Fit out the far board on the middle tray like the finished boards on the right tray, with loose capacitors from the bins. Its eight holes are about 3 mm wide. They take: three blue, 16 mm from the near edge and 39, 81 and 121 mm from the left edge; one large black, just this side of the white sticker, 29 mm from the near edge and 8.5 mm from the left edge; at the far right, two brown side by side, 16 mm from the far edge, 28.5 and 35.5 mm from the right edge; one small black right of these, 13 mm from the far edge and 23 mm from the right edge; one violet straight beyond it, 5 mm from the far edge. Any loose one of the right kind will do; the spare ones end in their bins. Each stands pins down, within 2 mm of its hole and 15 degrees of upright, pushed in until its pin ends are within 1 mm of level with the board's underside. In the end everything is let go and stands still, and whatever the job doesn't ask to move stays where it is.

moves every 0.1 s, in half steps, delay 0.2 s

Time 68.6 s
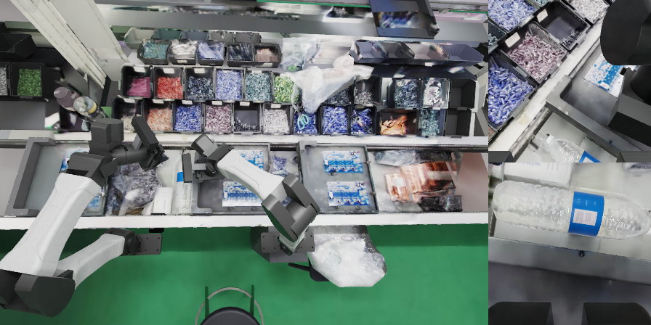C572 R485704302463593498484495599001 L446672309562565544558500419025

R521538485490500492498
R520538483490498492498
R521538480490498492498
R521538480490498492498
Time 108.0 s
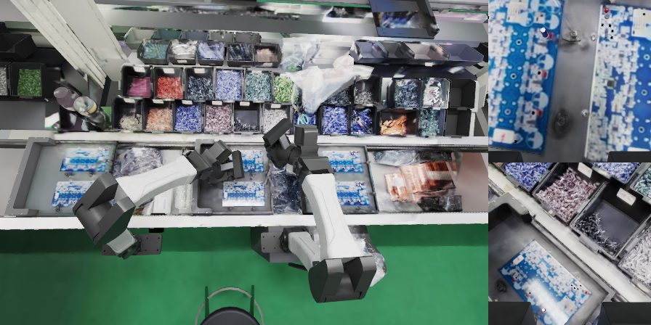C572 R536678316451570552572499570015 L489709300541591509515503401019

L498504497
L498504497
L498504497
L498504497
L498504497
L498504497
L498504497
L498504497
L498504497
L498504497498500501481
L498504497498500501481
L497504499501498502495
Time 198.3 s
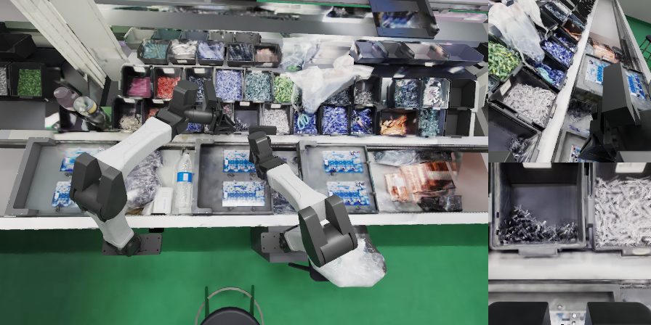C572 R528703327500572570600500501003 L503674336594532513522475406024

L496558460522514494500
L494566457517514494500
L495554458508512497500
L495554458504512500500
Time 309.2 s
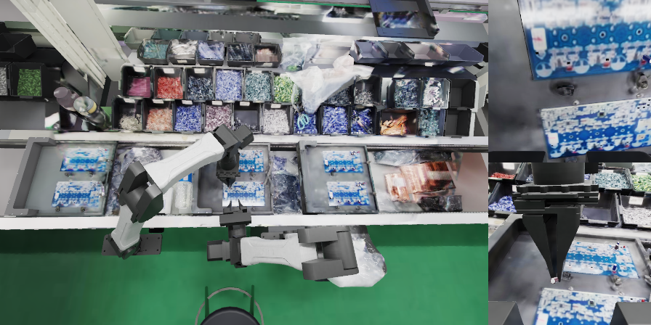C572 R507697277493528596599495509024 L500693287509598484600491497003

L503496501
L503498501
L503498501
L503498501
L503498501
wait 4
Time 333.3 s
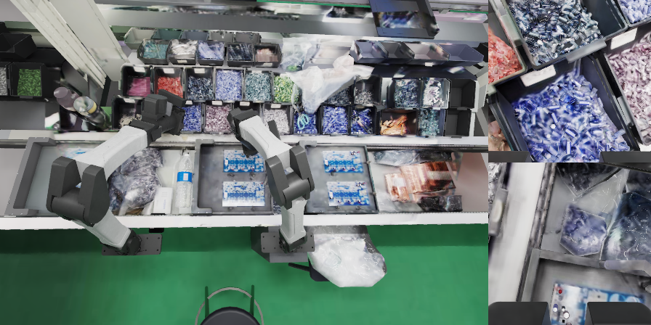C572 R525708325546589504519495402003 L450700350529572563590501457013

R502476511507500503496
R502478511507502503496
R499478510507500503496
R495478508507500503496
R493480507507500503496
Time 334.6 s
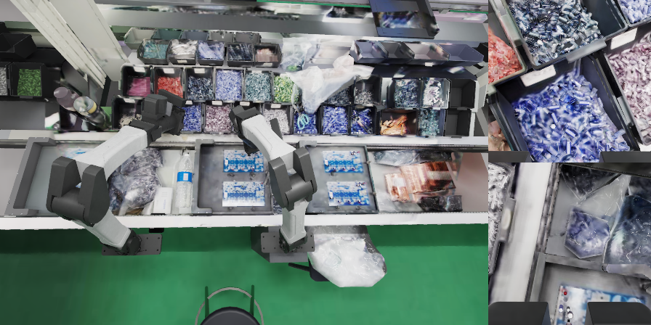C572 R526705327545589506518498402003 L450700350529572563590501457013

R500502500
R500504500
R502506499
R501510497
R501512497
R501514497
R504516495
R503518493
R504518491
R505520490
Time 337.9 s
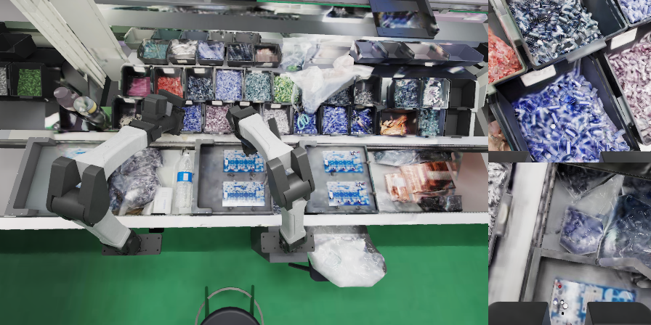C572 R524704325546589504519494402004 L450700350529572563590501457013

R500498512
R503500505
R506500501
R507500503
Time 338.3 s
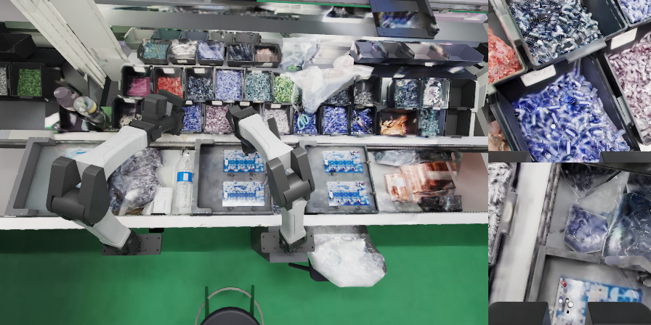C572 R524704326545589505519496402004 L450700350529572563590501457013

R508498502
R509498504
R509498504
R509496504
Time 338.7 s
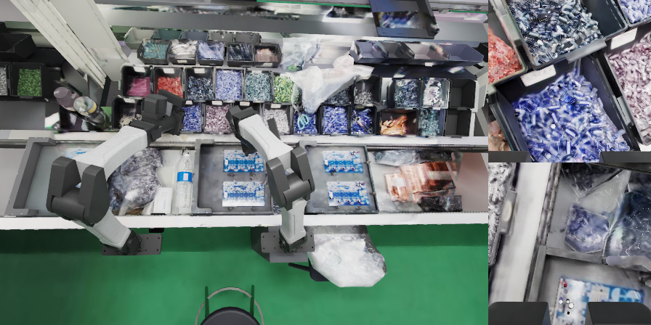C572 R524705326545589506519497402004 L450700350529572563590501457013

R509494504
R509494504
R509494504
R508494502
R507494503
R503494501
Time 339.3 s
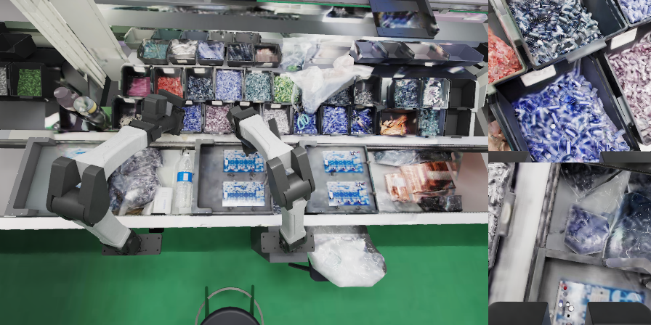C572 R525705326545589505518497402004 L450700350529572563590501457013

R501494502
R498494501
R499494503
R499494503
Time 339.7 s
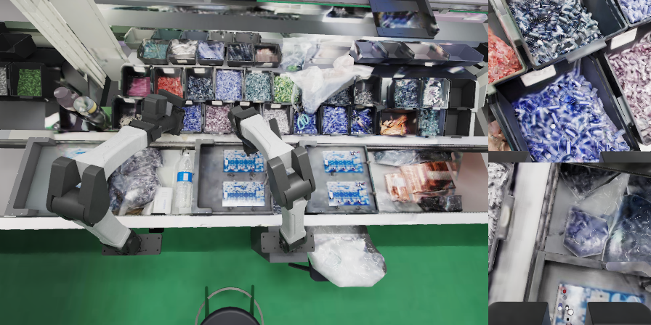C572 R525705326545589505518496402004 L450700350529572563590501457013

R499494503
R498494501
R498494501
R498494501
R498494501
R498494501
R498496501
R498496501
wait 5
R500502500
R500504500
R500508500
R502510499
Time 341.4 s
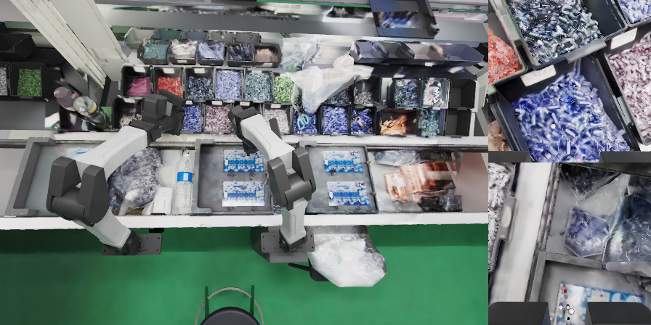C572 R525705327545589506518497402004 L450700350529572563590501457013

R501512497
R502512496
R502512496
R501514494
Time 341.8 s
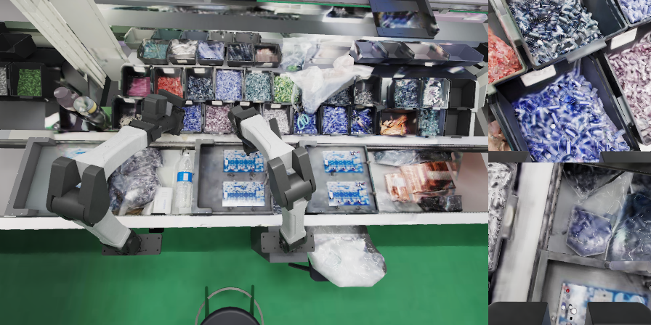C572 R525705327545589507518498402004 L450700350529572563590501457013

R502514496
R502514496
R502514496
R503514493
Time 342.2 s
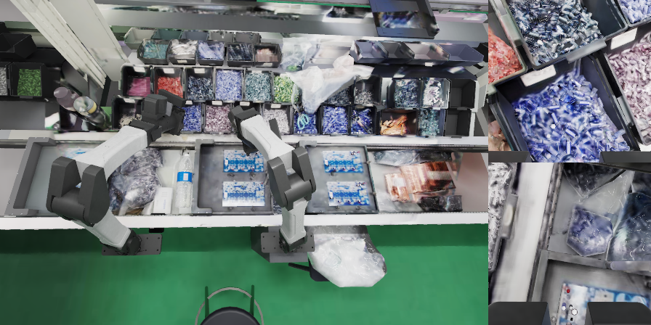C572 R525706327544589507518499402004 L450700350529572563590501457013

R503514493
R503514493493500497496
R501514494
R502514496
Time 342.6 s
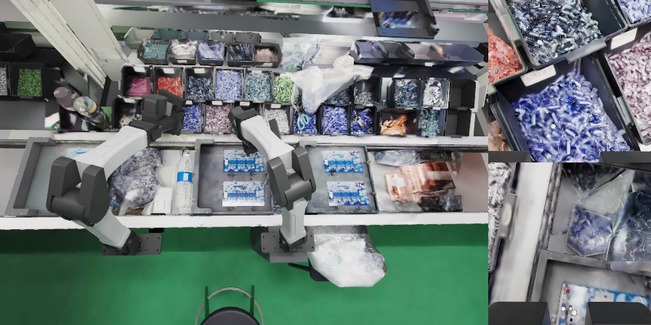C572 R525706327544589507518499402004 L450700350529572563590501457013

R502514496
R502514496
R502514496
R502514496
R501514497
R502512499
R500506500
hold
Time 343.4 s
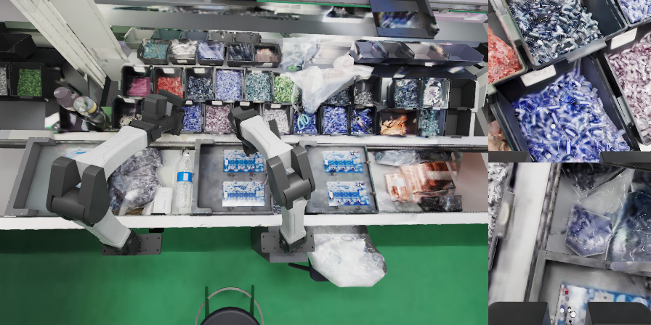C572 R525708327545589506518497402004 L450700350529572563590501457013

hold
R499494503503500501496
R498486504504500502496
R496476505503500501496
R495466503500500500496
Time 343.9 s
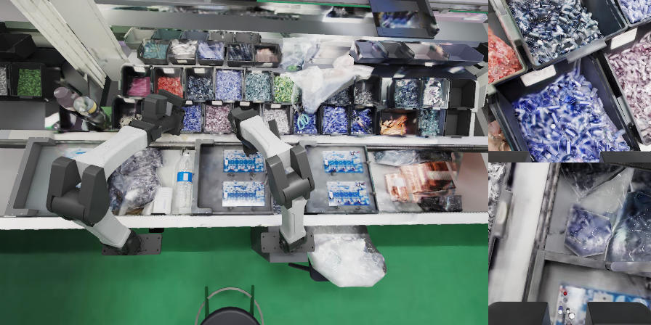C572 R525708327545589505518497402004 L450700350529572563590501457013

R487456501
R478454502
R482474504507500503496
R485490507508500505496
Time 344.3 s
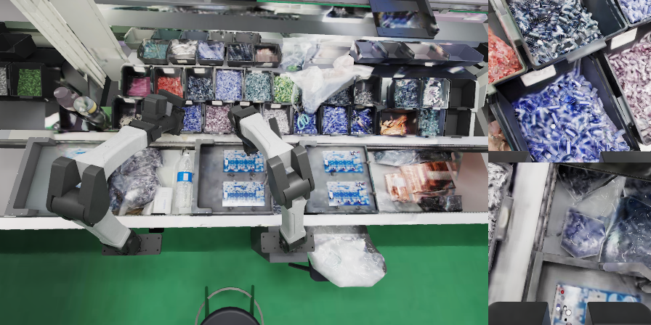C572 R526704326547588503518494402004 L450700350529572563590501457013

R490500506507500503496
R493502504
R497504499
R499504498
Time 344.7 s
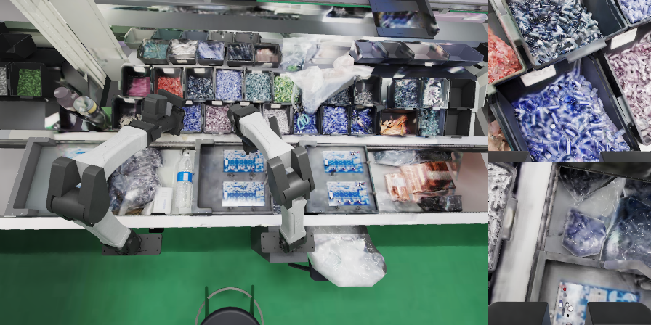C572 R525703326546589504518495402004 L450700350529572563590501457013

R501506494
R501506494
R503506493
R504504495
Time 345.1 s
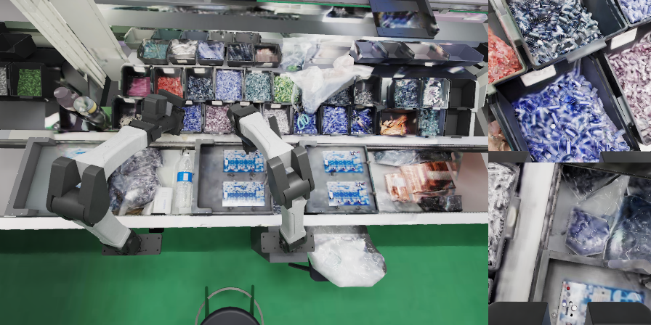C572 R525704327546589505518496402004 L450700350529572563590501457013

R506504494
R507504496
R507502496
R507500496
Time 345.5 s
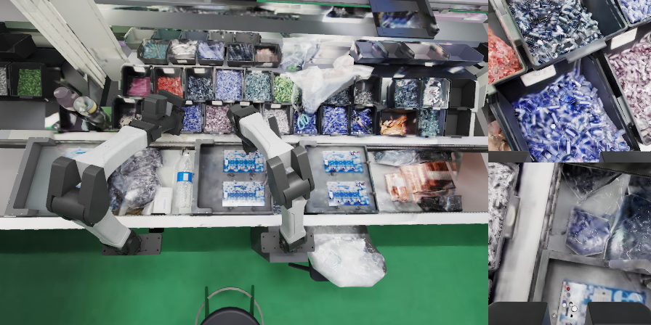C572 R525704327546589505518496402004 L450700350529572563590501457013

R505500497
R504500495
R504500495
R505498497
R503496501
R501494502
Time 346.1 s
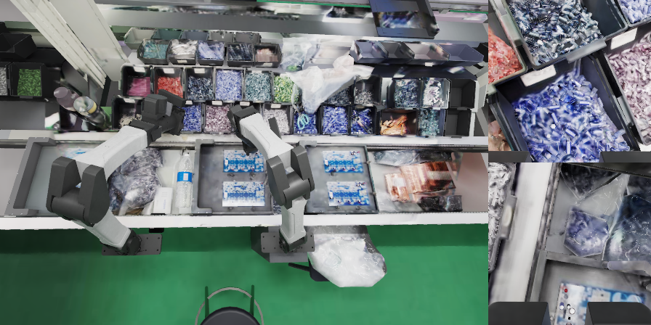C572 R525705326546589504518495402004 L450700350529572563590501457013

R500494500
R500494500
R498492501
R499492503
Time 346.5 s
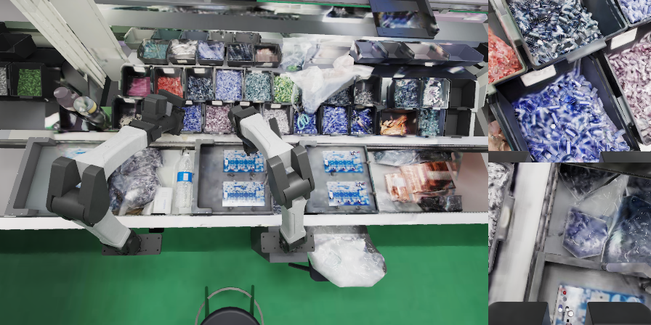C572 R526706326546589504518495402004 L450700350529572563590501457013

R499492503
R499492503
R498492501
R498494501
R498496501
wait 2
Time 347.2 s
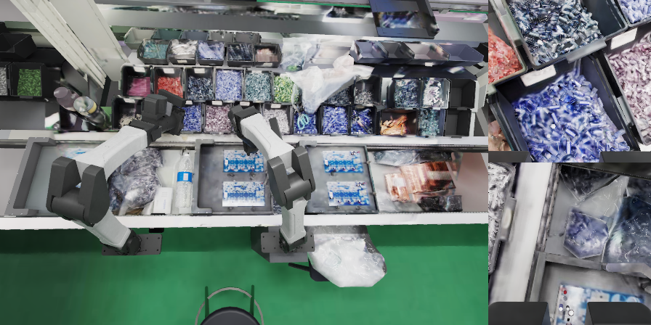C572 R526705326546589505518496402004 L450700350529572563590501457013

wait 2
R500504500
R500506500
R499510498
R501512497
R501512497
R501512497
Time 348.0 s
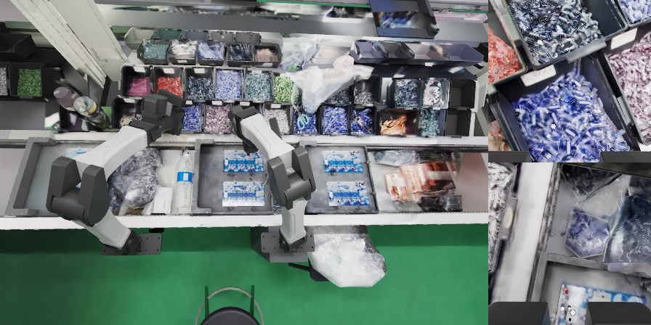C572 R525705327545589505518497402004 L450700350529572563590501457013

R501512497
R501512497
R501512497
R501512497
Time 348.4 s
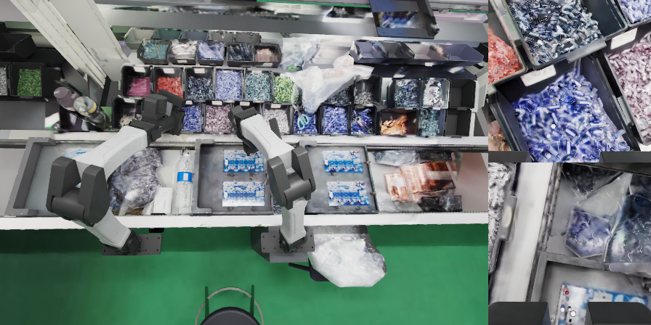C572 R525706327545589506518497402004 L450700350529572563590501457013

R501514494
R501514494
R501514494
R501512497
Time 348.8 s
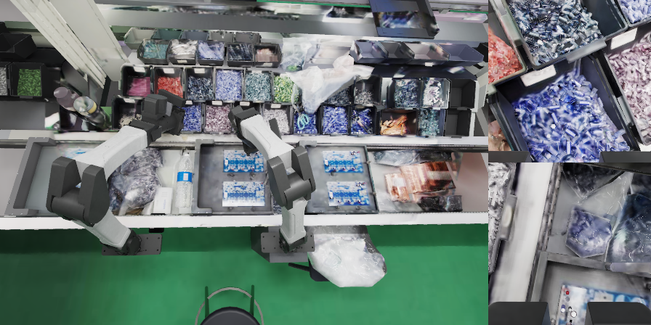C572 R525706327545589506518497402004 L450700350529572563590501457013

R501512497
R501514494
R502514496
R501512494
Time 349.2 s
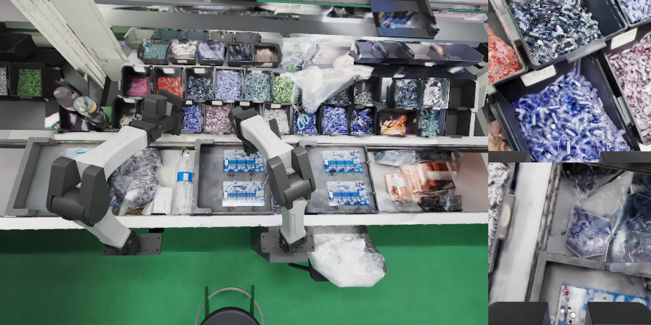C572 R525707327545589506518497402004 L450700350529572563590501457013

R501508497
R501508497
R501508497
R501508497
R501508497
R501508497
R501508497
R501508497
R501508497
R501508497
R499506498
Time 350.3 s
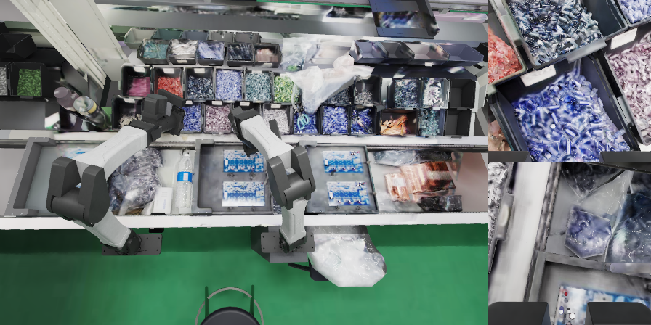C572 R525707327545589506518497402004 L450700350529572563590501457013

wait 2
R498494501
R498486504504500502496
R494478506501500502496
R492470503498500501496
R483458503
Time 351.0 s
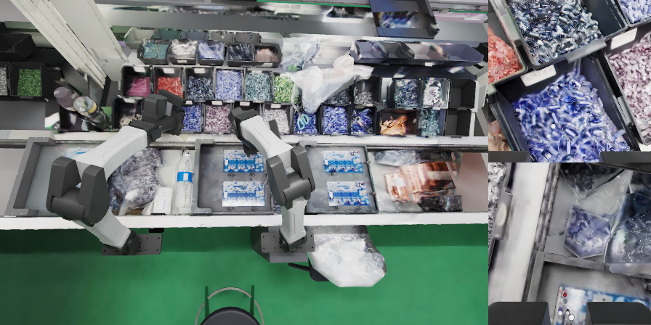C572 R526708326546589505518496402004 L450700350529572563590501457013

R473450510505500504496
R477466512508500505496
R481484514508500505496
R490496514508502505496
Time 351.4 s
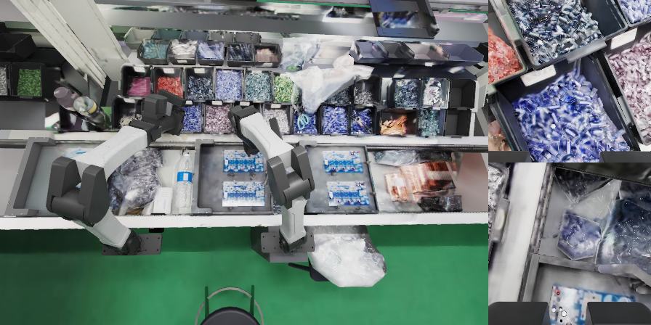C572 R526704325547588502518492402004 L450700350529572563590501457013

R493498511508502505496
R496500509505502504496
R499500503
R499498503
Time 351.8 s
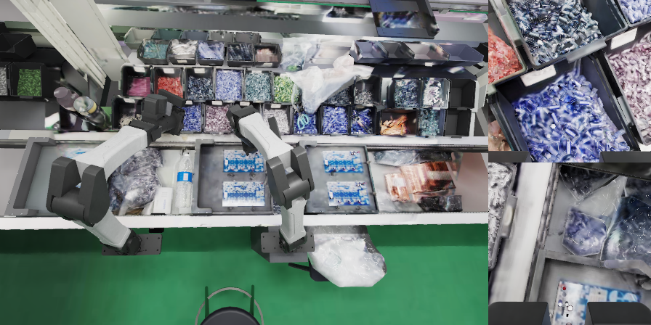C572 R525704326546589504519495402004 L450700350529572563590501457013

R502500503
R504500502
R506500501
R507500503
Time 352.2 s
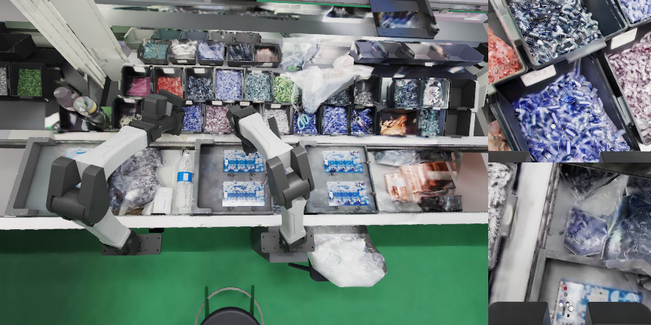C572 R525705326546589504519495402004 L450700350529572563590501457013

R505498504
R505496504
R504496502
R504496502
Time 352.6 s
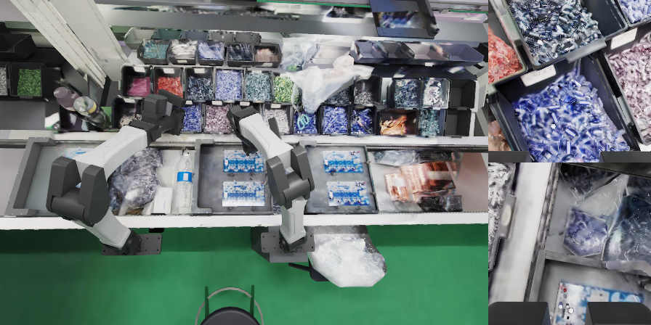C572 R525705326546589504519495402004 L450700350529572563590501457013

R504496502
R504496502
R501496502
R498496501
R497496499
R497496499
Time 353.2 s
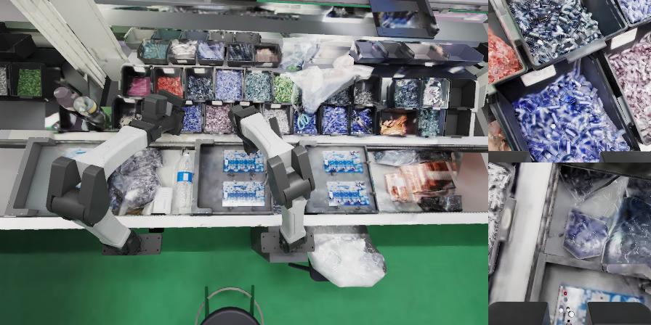C572 R526705327546589504518495402004 L450700350529572563590501457013

R497496499
R497496499
R498496501
R498496501
R498496501
R498496501
R498496501
R498496501
R498496501
R498496501
R498496501
R498496501
R498498501
R498500501
R498504501
R500506500
R501508497
R501508497
R501508497
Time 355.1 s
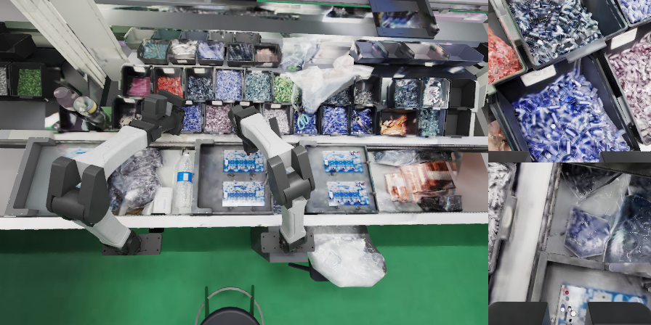C572 R525706327545589505518496402004 L450700350529572563590501457013

R501508497
R501510497
R501508497
R501508497
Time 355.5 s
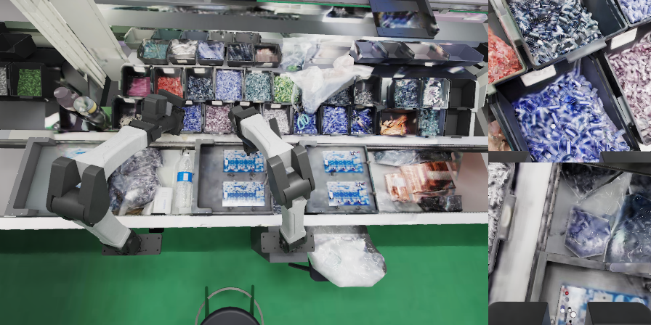C572 R525706327545589505518496402004 L450700350529572563590501457013

R502510496
R502510496
R502510496
R502510496
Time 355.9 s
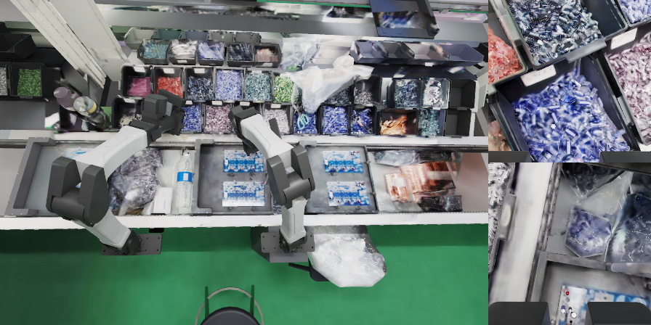C572 R525707327545589505518496402004 L450700350529572563590501457013

R502510496
R502510496
R502508496
R502508496
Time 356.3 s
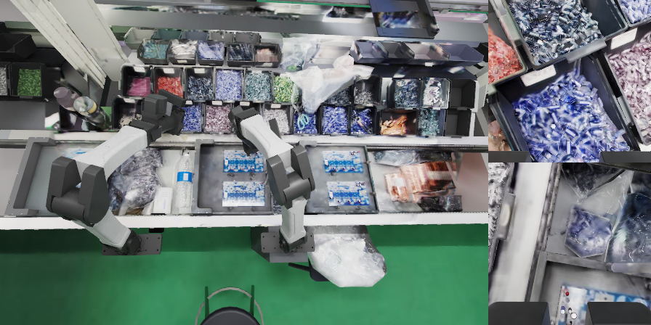C572 R525707327545589505518496402004 L450700350529572563590501457013

R502508496
R501506497
R501504497
R502504499
R501504497
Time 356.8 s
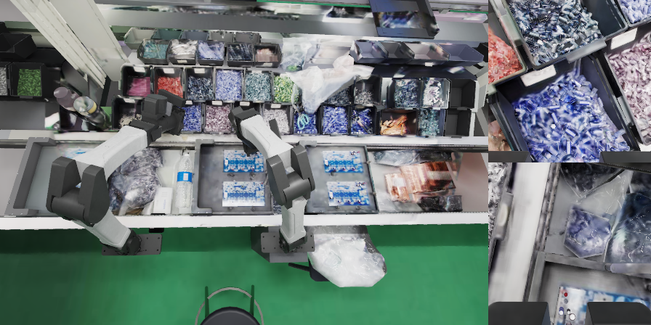C572 R526708327545589505518496402004 L450700350529572563590501457013

R499504498
R499504498
R500504500
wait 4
R498496501
R498488504503500501496
R493480504502500499496
R490470504499500498496
R484460505
R475456509507500503496
R479476508507500503496
R485490509507500503496
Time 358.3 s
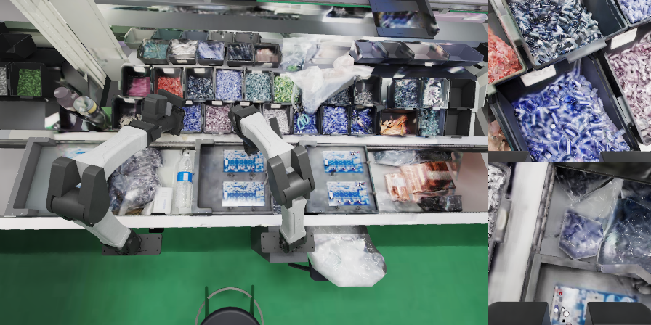C572 R526704325547588502518493402004 L450700350529572563590501457013

R493498511507502503496
R496502512506502501496
R499504510
R500504507
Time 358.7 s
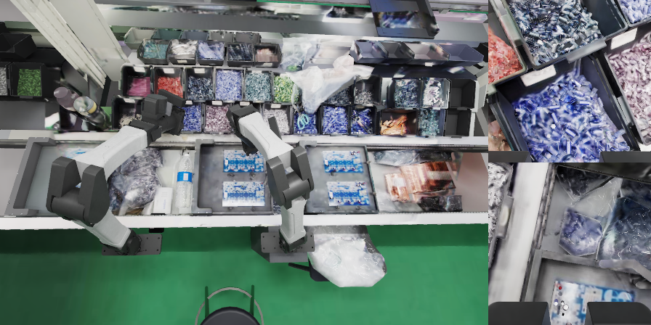C572 R525703325547588502519493402004 L450700350529572563590501457013

R502506503
R504506502
R506506501
R508506502
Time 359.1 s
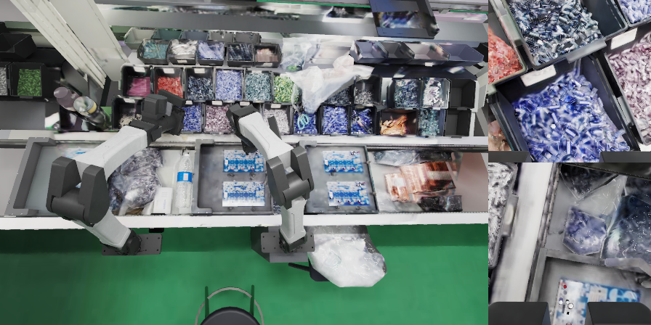C572 R524704326546589504519495402004 L450700350529572563590501457013

R508506502
R508506502
R508504502
R508504502
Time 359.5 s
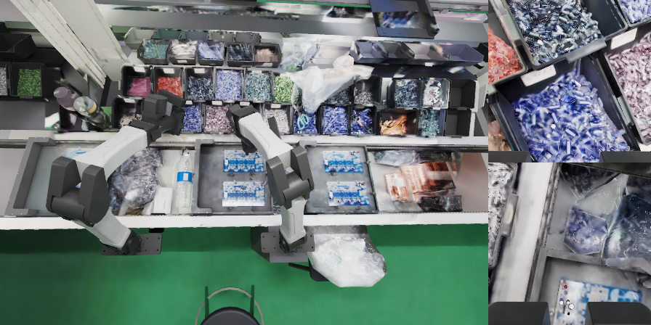C572 R524704326546589504519495402004 L450700350529572563590501457013

R508504502
R508504502
R508504502
R506502501
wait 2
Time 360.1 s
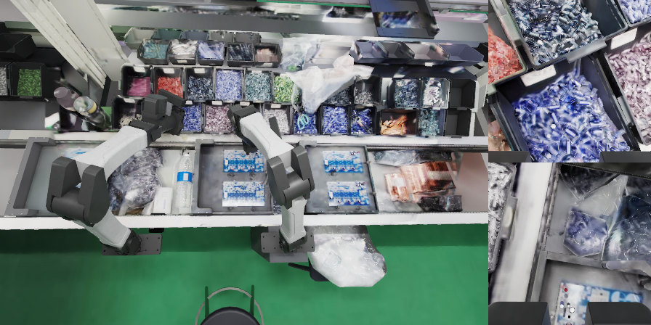C572 R525704327546589504518495402004 L450700350529572563590501457013

hold
R502506499
R502508499
R502510499
R502510499
R500508500
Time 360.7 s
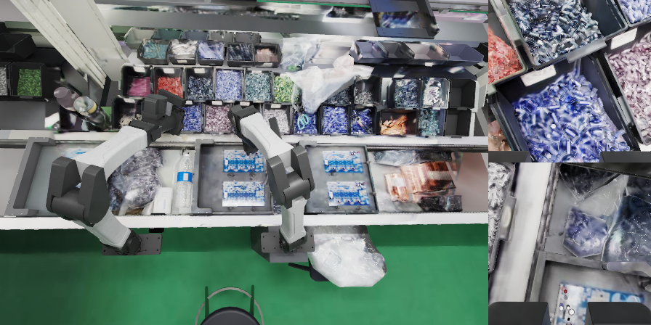C572 R525705327546589504518495402004 L450700350529572563590501457013

R502506499
R500506500
R500506500
R500504500
